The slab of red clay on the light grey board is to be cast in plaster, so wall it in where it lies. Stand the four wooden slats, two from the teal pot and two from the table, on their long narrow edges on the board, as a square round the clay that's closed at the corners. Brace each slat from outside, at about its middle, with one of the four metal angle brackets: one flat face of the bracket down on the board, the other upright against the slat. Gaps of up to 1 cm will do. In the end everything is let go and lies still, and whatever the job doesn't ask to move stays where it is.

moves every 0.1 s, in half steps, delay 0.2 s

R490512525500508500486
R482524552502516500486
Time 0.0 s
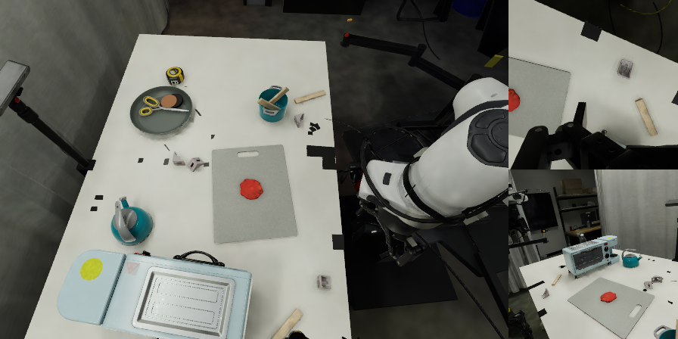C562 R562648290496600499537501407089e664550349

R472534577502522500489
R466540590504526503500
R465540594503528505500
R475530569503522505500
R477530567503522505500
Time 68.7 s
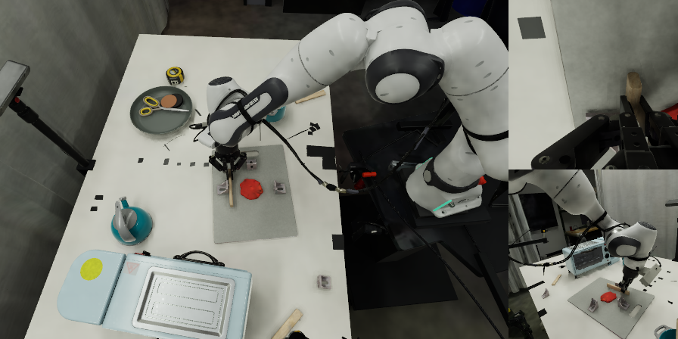C562 R480727364504593463599500510016e568592363

R499484494500500502509
R499474494
R501452494
R505434497
R512418504500506500500
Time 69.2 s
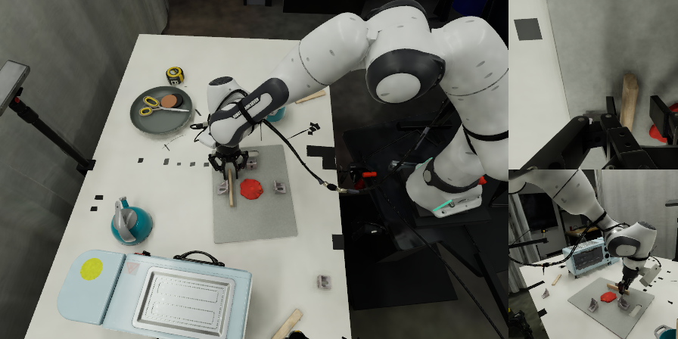C562 R480727364504593463599500510039e569591362

R519410511500508498500
R532420531503520494500
R543432551507530493500
R553450565507538491500
R553462573509544491500
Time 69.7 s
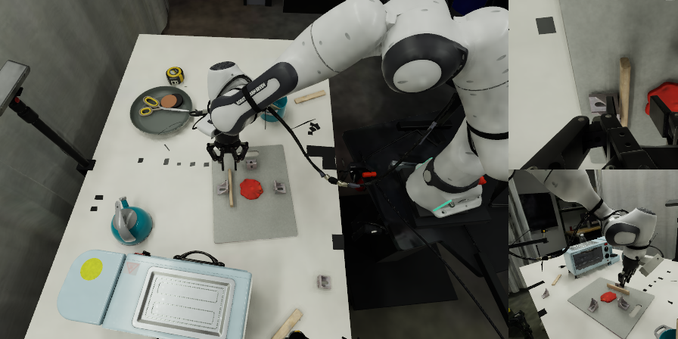C562 R480715366501594465600501506039e573584362

R540474553507534493500
R536478552507536495500
R534478556509540497500
R526482542506532499500
R529478549506536499500
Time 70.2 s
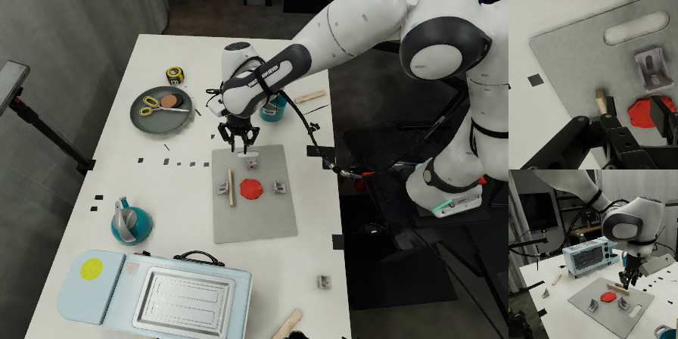C562 R488709380499595470598495482039e578576362

R530474557506540499500
R522476544506534501500
R525474550506536503500
R528474555506542503500
R522478542504534503500
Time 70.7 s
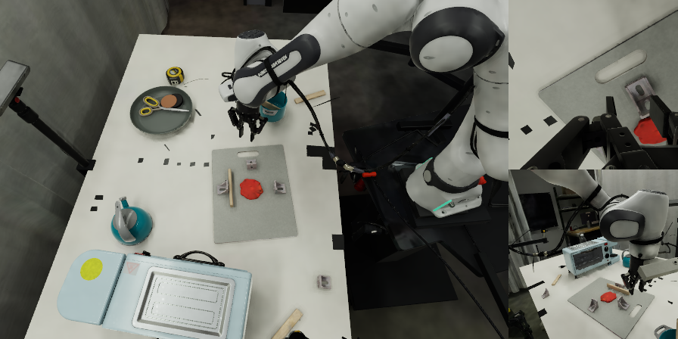C562 R495706393496597477591494458039e582572362

R525476548504538503500
R524474554503542505500
R518476541501534504500
R521476548501538506500
R524474554503542507500
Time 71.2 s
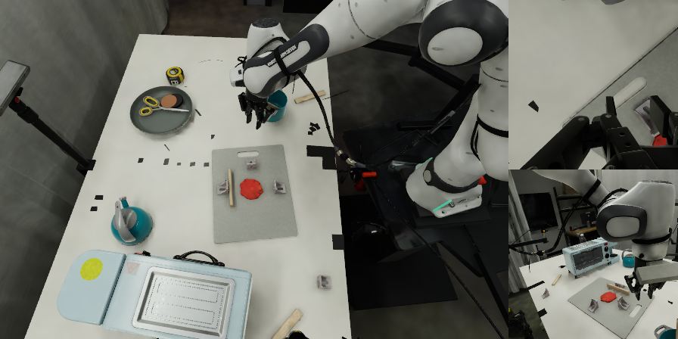C562 R501703405492598483578496438039e586569363

R518478543503534507500
R521476550501538506500
R522474556501542508500
R515476545501534508500
R520476552501538508500
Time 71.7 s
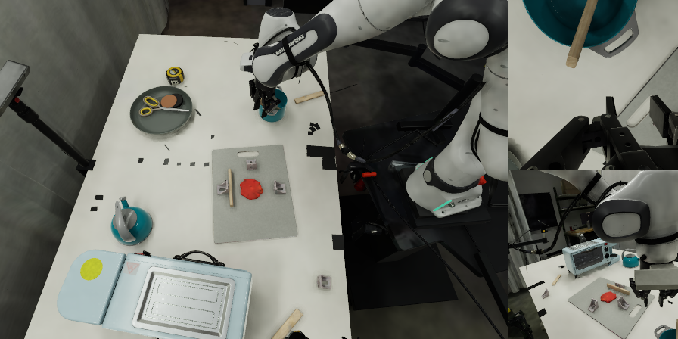C562 R506701415488599488564498423039e589567363

R521474558501542508500
R515478547501534508500
R517480549500534510500
R516482551500536510500
R510498542500532510500
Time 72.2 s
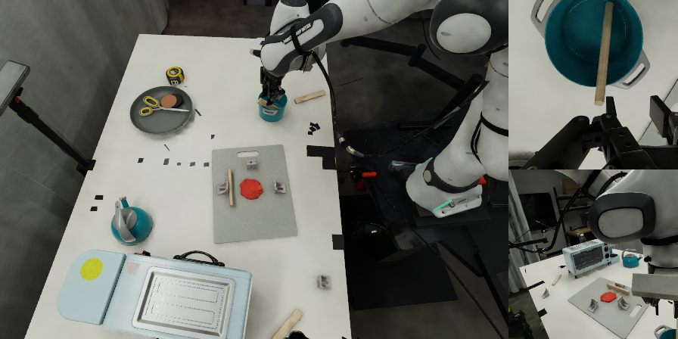C562 R512698428484599494542502409039e591565364

R501512533499524508500
R489530517499514508500e488516522
R480542509499508506500e480524525
R477540505499504506500
R475540504
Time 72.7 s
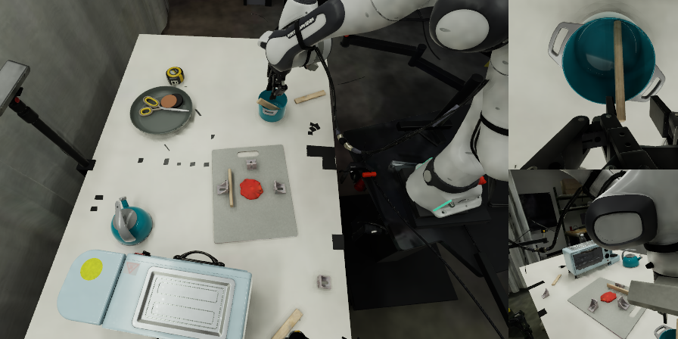C562 R515698434481598498528503404039e592565366

R473536506
R472532508
R472530510
R472522512
R472522514
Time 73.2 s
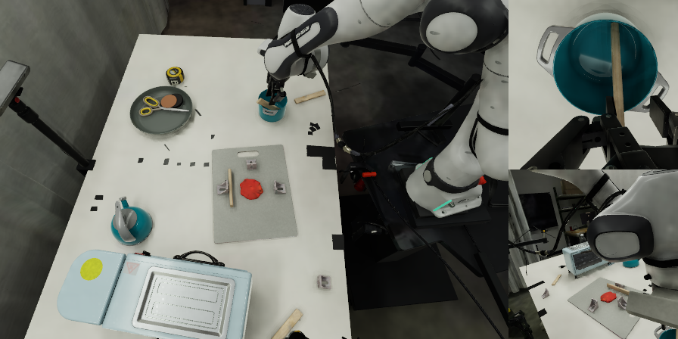C562 R515705433481598498526503404039e589568368

R472522514
R472524512
R472524512
R474518512
R474514512499498506500
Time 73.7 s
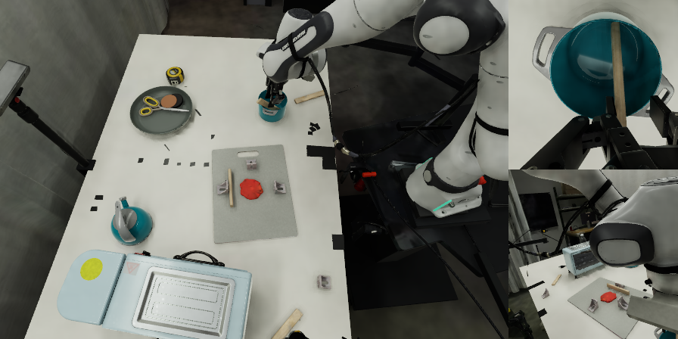C562 R514708433481598498525503403039e588569368

R476508512499498506500
R476506512499498506500
R476506510499498506500
R476508510499498506500
R480508509
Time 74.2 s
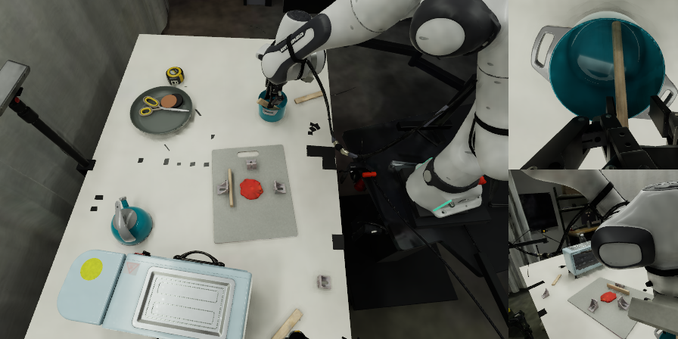C562 R514709433481598498525503403039e587570369

R487508508
R493504505
hold
hold
R500498498
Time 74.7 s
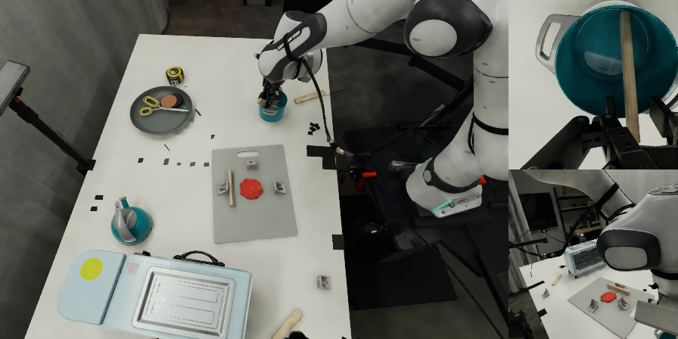C562 R511710435479598497526503403039e586572370

R502498498
R502498498
R502498498
R503498496
R503498496
R503498496
R503498496
R503498496
R503498496
R503498496
R503498496
R502498498
R502498498
R502496498500500500462
R502496498500500500462
R502496498500500500465
R500496498500500500475
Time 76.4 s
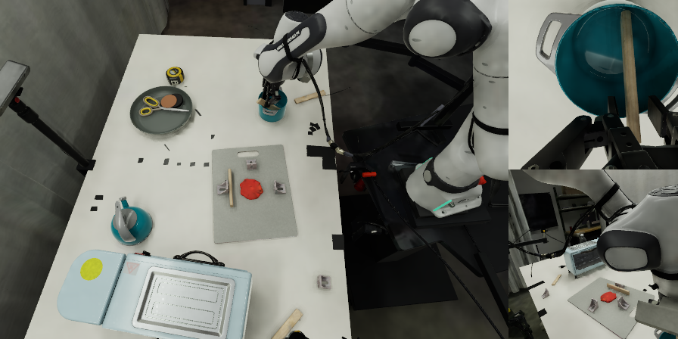C562 R511710435478598497526503404030e585572370

R500498498500500500484
R500498498500500500490
R500500500500500500490
R500500500500500500490
R498476500
R496452499
R494416497
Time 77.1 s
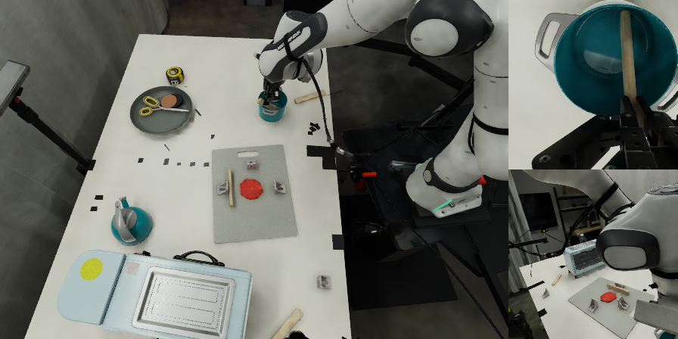C562 R511709434478598497526503404010e586571370

R497390491
R500376486
R503372482497502493490
R502402462496504485490
R501434441497506477490
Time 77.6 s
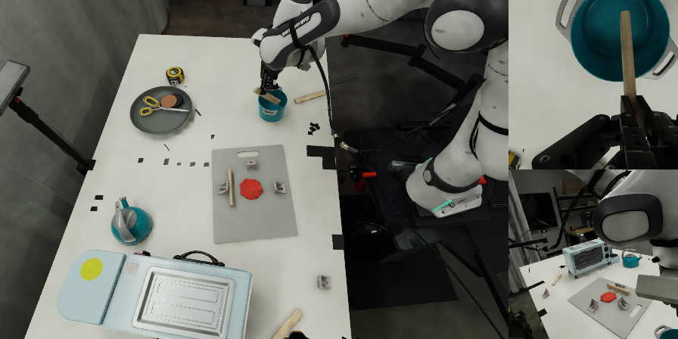C562 R508696435476597499527506404010e591566367

R498480425499508469490
R493514416502510464490
R493536418504510462490
R493532452505508470490
R492534462507510471490
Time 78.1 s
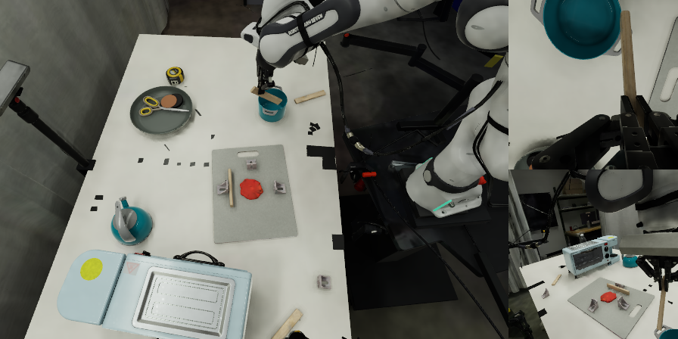C562 R506683420487599497526501403010e596560360

R489536466507510467490
R485540455508512463490
R483534467509510469490
R479536464511508467490
R480538460511510465490
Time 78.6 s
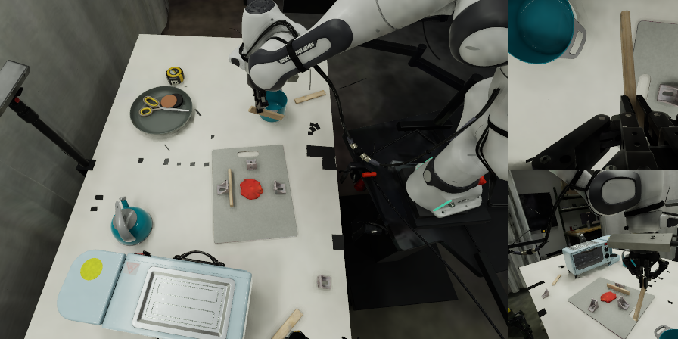C562 R504689406503600497523497403010e591563355

R479540454512510461490
R479534468513508468490
R477536466513508468490
R478538462513510466490
R477540452514510464490
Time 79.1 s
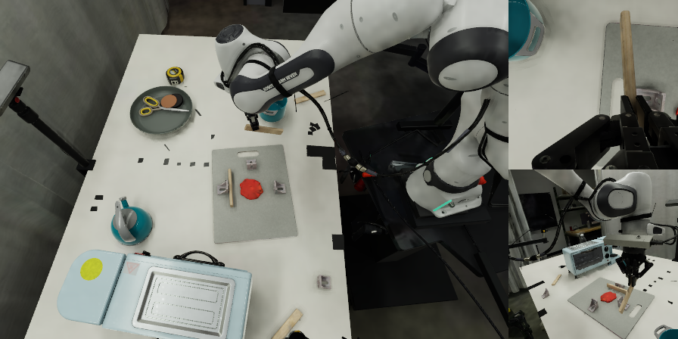C562 R502695393519598498519495402010e583569350

R477534466515508470490
R475538464517506468490
R476540458517508466490
R473542449516508462490e431608491
R475538466517506470490e440596497
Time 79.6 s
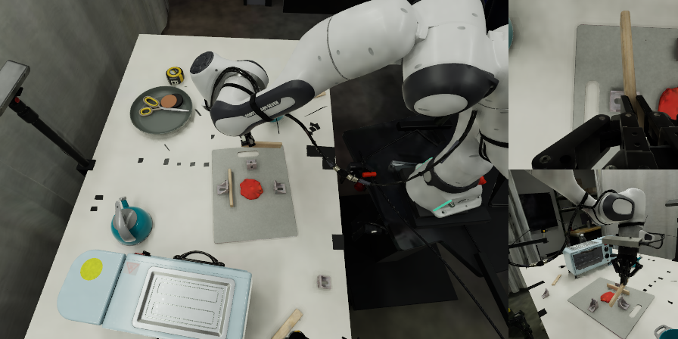C562 R499700381533595499516494401010e576577345

R475544466517506470490
R477550468517508468490
R481542481516508474490
R481550495515506480490
R487554506512506486490
